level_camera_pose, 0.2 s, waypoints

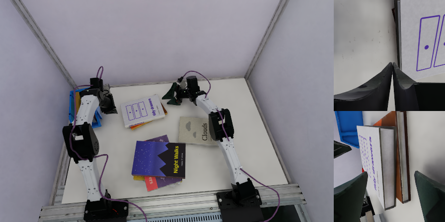R -23 925 681, -90 36 25, 39 91 13, 68. L -311 885 573, 15 91 40, 95 -24 20, 0. Camera 976, -2 84 54, 100 2 0
R494731420410536525539591513068 L422721393515591540595476520000

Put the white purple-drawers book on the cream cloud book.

R493733420410536525540591512067 L420728394512593536595479522000
